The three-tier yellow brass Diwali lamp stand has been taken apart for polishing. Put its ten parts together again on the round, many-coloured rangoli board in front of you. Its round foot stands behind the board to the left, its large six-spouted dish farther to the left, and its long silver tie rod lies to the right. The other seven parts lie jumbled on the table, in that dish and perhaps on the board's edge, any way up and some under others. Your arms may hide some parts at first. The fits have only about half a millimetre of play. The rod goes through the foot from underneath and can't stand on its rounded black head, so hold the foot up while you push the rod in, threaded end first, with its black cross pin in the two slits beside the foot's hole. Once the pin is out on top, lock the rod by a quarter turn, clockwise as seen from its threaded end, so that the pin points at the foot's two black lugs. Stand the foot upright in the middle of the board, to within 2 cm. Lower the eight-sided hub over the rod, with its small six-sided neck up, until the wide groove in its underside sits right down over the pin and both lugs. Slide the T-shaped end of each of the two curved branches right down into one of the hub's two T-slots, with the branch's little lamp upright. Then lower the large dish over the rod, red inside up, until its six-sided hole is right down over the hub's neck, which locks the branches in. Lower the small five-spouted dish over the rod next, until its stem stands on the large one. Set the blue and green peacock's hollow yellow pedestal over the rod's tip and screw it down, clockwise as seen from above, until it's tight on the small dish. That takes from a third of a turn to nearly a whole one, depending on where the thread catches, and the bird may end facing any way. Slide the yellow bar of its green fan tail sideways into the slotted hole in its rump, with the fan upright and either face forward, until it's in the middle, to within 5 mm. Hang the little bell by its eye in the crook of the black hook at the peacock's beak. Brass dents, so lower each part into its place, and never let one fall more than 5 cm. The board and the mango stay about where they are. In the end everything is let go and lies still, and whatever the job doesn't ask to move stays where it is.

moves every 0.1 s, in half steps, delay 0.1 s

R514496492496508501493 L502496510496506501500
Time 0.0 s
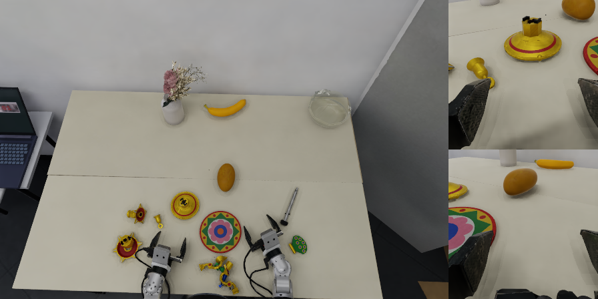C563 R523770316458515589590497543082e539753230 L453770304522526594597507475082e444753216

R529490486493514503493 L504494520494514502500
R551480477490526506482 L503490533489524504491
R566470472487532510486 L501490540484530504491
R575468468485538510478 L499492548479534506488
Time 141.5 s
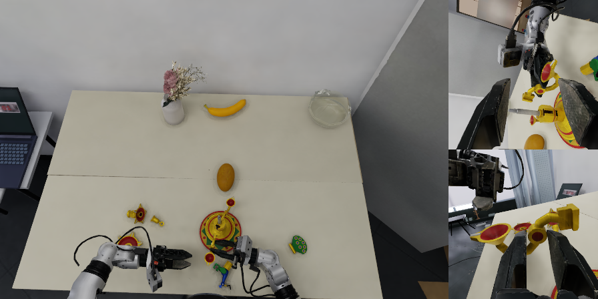C563 R486747292404490524522518596016e548748238 L473735279599516500484592465044e413708249

R499542546482530492490 L483506522464470495500
R499536535486524493490 L481506523464470497500
R498530529489518494490 L480506521462470498500
R497518514494510496490 L482508520462470496500
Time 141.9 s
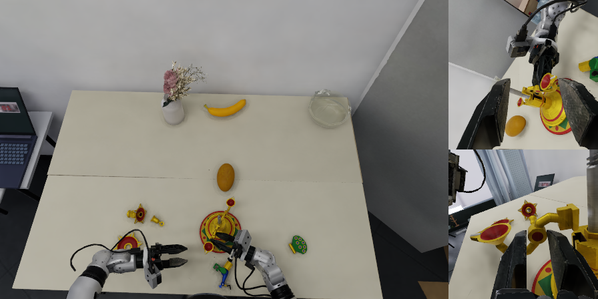C563 R486754300409496541539527588016e545749238 L470735282598516514494583444044e412707247

R496508506 L481508518461470494500
R496500500 L481508518462472496500
R495500498 L481508518462472496500
R495500498 L482508520462472496500
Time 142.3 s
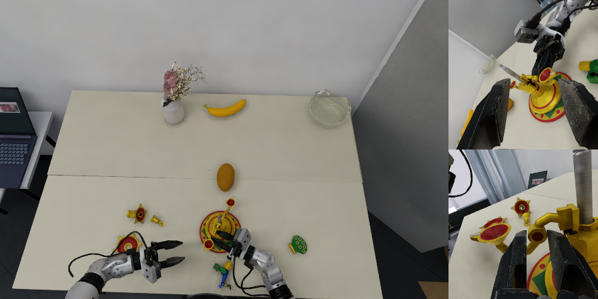C563 R487755301411499545542529586016e545750238 L467736286595517526508568427044e412704244

R495500498 L481510518462470496500
R495498498 L481510518462470496500
R495498498 L483510516462472496500
R497498497 L483510516462472496500
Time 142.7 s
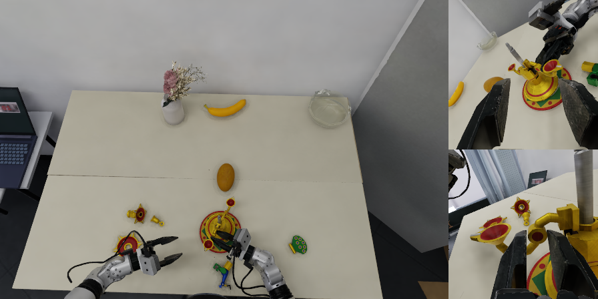C563 R486756301411499545543528586016e545750238 L465737289590522538523551417044e412702241

R497498499 L483512516462472496500
L483512516462472496500
L483512516462472496500
L483512516462472498500
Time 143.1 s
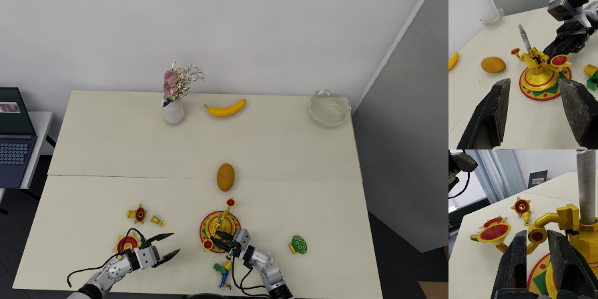C563 R486756301410499545542528586016e545750238 L462738292583528548539531413044e412699238

L484512513465476499500
L488508509474484500500
L488508507478484498500
L487508510478482498500
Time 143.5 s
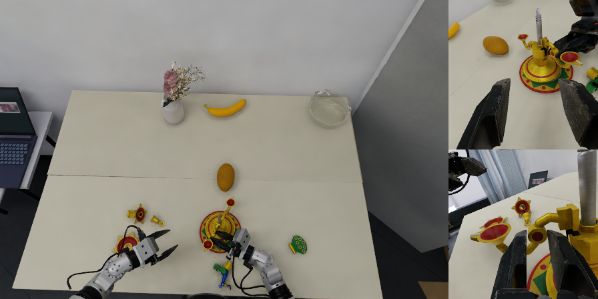C563 R486755301410499544542528586016e545750238 L459739295577536553552514416044e412697236

L488506509480484499500
L490504506482488498500
L490504506483488500500
L493504503489492500500
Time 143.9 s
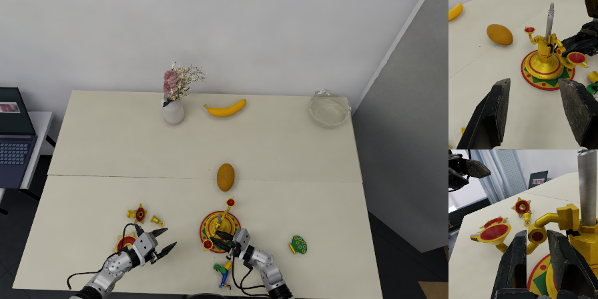C563 R486755301410499544542528586016e545750238 L458740297572541556560503420044e412696235

L496504500494496502500
L496502500
L496502500
hold
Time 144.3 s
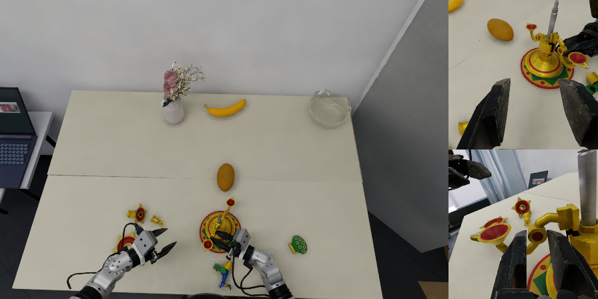C563 R486755301410499544542528586016e545750238 L457740297571543555561500421044e412696235

hold
hold
hold
hold
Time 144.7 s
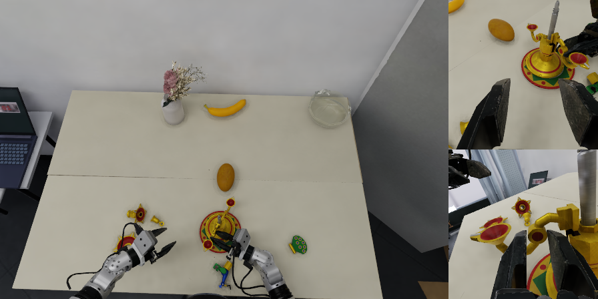C563 R486755301410499544542528586016e544750238 L457740297571543556562500421044e412696235

hold
R500504500501502497490
R498506501501504497490
R498508501
R499510498
R502512499
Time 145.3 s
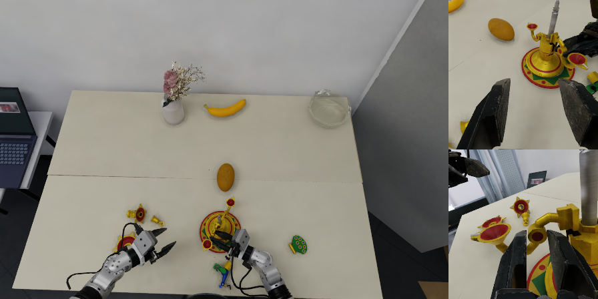C563 R486756301411499545543527586016e544750238 L457740297571543556562500421044e412696235

R502514499
R501512497
R501508497
R501504497
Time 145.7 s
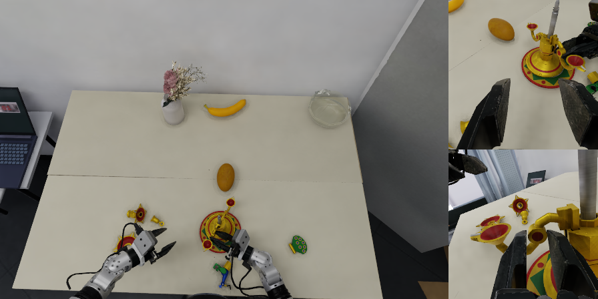C563 R486757301411499546544527586016e544750238 L457740297571543556562500421044e412696235

R501504497
R501504497
hold
hold
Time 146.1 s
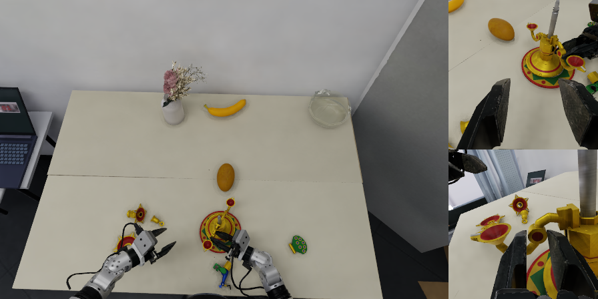C563 R486758301411499546544527586016e544750238 L457740297571543556562500421044e412696235

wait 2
R500506500
R500514500
R500512500
R500512500500498500490
R500514500
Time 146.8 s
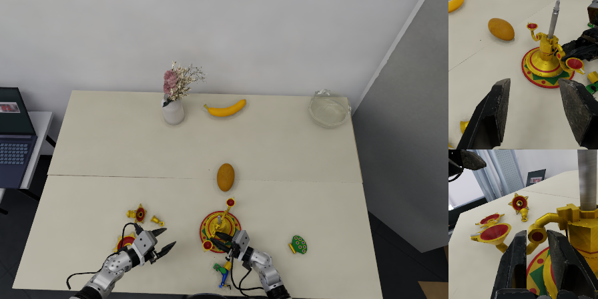C563 R486759301411499546544527586016e543751238 L457740297571543556562500421044e412696235

R500514500
R502518499
R502522499
R502522499
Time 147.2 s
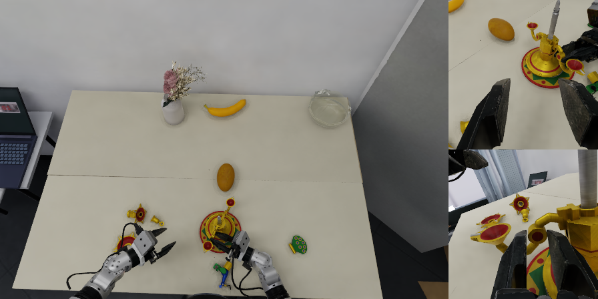C563 R486760301411497545543526587016e542751238 L457740297571543556562500421044e412696235

R502520499495500498490
R502518499494500496490
R502518499494500496490
R502516499494500496490
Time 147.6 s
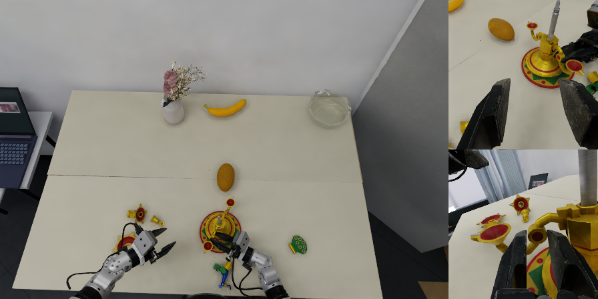C563 R486760301411496544542525587016e542751238 L457740297571543556562500421044e412696235

R502516499494500496490
R502514499494500496490
R502514499494500496490
R502512499495500498490
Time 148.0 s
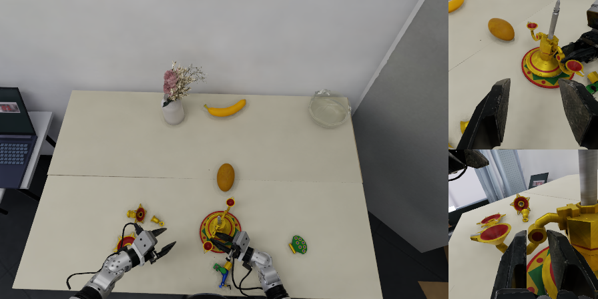C563 R486760301410496544542525587016e542751238 L457740297571543556562500421044e412696235

R502510499
R502508499
R502504499
hold
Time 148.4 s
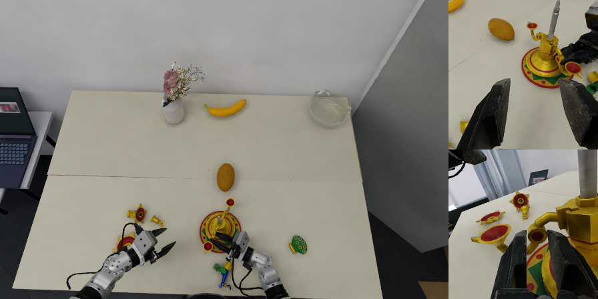C563 R486761301410498544542526587016e542751239 L457740297571543556562500421044e412696235

hold
hold
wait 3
R500498500500500500514
R500498500500500500513
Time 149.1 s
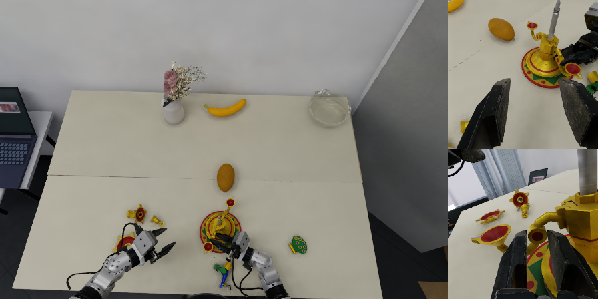C563 R486763301410499544542527586017e542751238 L457740297571543556562500421044e412696235

R498494501503500501509
R493482505508498503500
R495482504508498503500
R496488501
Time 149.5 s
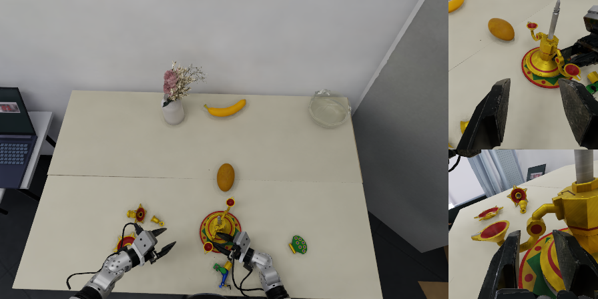C563 R486764301411500545543528586028e542751238 L457740297571543556562500421044e412696235

R509494494 L488508498494496502500
R522496489 L475516497490490506500
R542496481 L455528494483482511508
R556494478 L441534493477476513508
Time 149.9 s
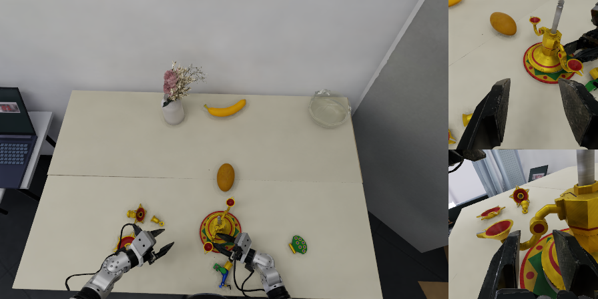C563 R488763299410500544542527587028e544750237 L454742296568547556564500423045e412695234

R565478481500506494500 L435540494474474515510
R570462487500510485500 L432542492472472516507
R551464493501508487500 L451530496479480513500
R547458499500508485508 L455526494481480512506
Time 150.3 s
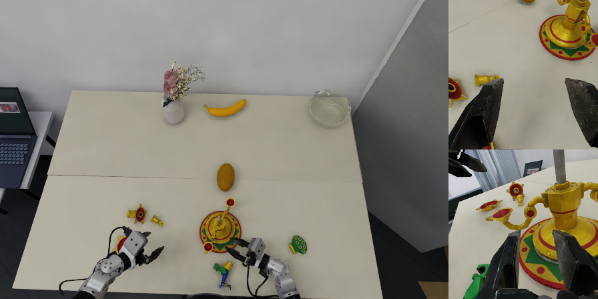C563 R499761295412506546546524585028e552747231 L444748295555561557574495433057e413694232

R556454501498512479508 L451528496481480512506
R560454500499512475500 L451526496483480511500
R558450499499512477505 L447528495481478512506
R565450500499514475505 L447530495479478513506
